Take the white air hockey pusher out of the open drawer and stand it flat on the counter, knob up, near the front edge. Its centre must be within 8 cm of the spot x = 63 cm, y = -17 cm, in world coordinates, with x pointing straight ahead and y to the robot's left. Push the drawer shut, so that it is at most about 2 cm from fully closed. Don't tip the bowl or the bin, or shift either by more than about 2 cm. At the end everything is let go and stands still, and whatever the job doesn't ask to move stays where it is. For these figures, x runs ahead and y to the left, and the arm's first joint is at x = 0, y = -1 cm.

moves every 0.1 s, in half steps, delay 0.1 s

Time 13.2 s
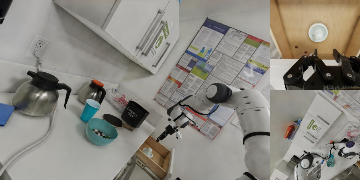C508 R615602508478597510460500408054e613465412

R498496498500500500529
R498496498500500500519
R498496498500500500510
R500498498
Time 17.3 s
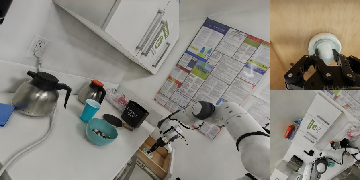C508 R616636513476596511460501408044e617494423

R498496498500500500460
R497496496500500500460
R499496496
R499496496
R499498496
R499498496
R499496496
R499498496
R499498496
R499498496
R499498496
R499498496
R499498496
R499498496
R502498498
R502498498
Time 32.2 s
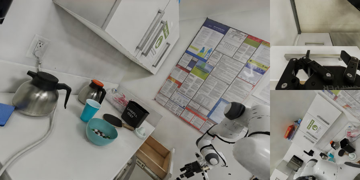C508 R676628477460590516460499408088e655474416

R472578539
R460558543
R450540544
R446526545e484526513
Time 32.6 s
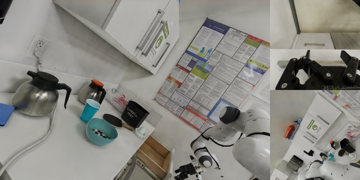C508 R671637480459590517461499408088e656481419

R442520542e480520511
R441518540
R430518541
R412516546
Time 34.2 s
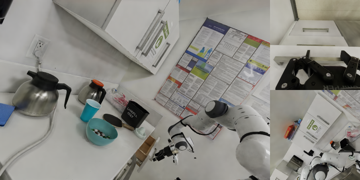C508 R625637501460590517461500408088e634487424

R422516545
R430518543
R437518538
R443520537
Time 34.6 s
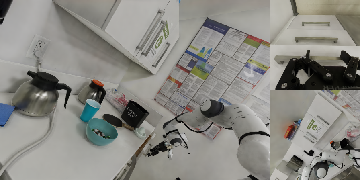C508 R613637506460590517461500408088e628489424

R454520531
R458520531
R462520528
R466520526
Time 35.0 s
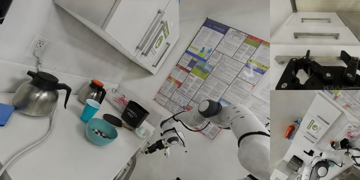C508 R607637509459590517461500408088e625491424

R469520523
R469518523
R471518523
R471518523
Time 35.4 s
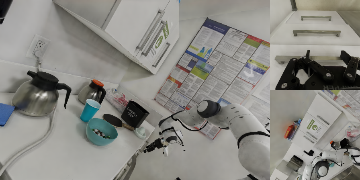C508 R604637510459589518461500408088e624492424

R473518520
R479518520
R484518517
R488518514
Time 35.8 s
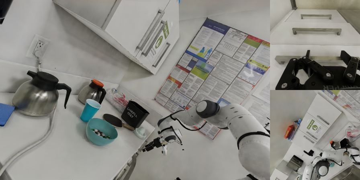C508 R602637511459589518461500408088e623493424

R490520514
R492520511
R491518509
R491514507
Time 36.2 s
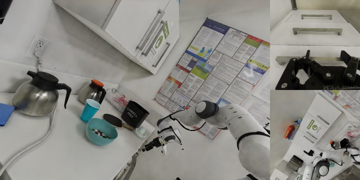C508 R601638512460590517461500408088e622494424

R495510505
hold
R502496502
R504492499
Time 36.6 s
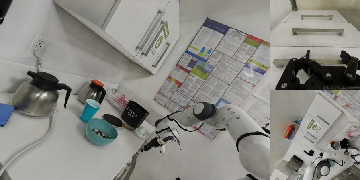C508 R600640513461591517460500408088e621497424

R504492499
R504492499
R504492497
R504494497
R501494496
R501494496
R501494496
R501494496
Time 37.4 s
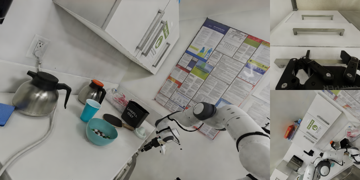C508 R600640514461591517460501408088e621497424

R514482488
R525468482
R544448471
R561434462
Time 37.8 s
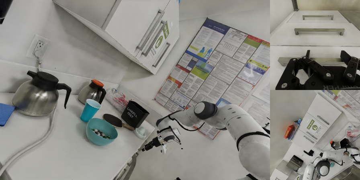C508 R602637514461590518459501409088e622494424

R569426453
R573422446
R572422442498494502500
R570422440498494502500
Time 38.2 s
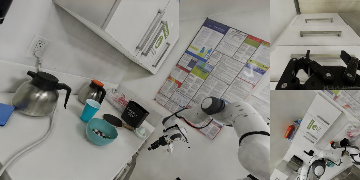C508 R612627511462591519457501410088e626483422

R562428442498492502500
R554434445500492502500
R534456456500492502500
R517476467500492502500
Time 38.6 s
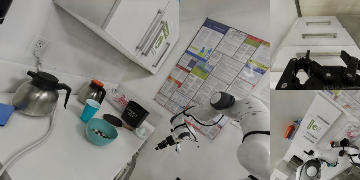C508 R622616507462590519457501410088e630473419

R504494475500494500500
R499504482500494500500
R500506486500494500500
R500506490500494500500
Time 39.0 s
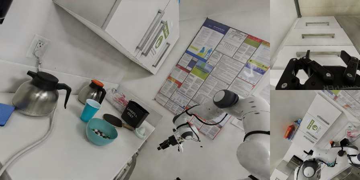C508 R624614504462590518458500409088e631469417

R499504492
hold
hold
hold
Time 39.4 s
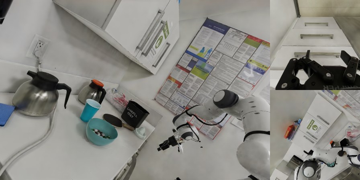C508 R623614503461591517460500408088e631469417

hold
hold
hold
hold
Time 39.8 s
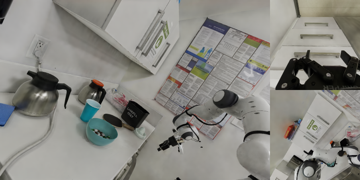C508 R623614503461591517460500408088e631469417

hold
hold
hold
hold
